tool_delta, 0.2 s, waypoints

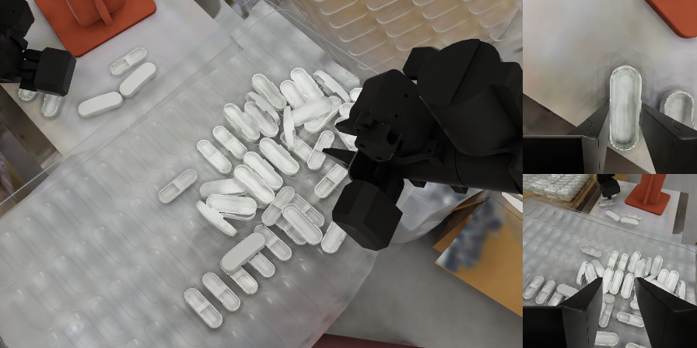R 68 552 224, -67 66 35, 46 -1 89, 26. L -370 811 435, 3 98 17, 98 0 -21, 22. Camera 829, -2 95 33, 100 2 0

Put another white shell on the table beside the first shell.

R500500500500500500501 L500500500500500500514
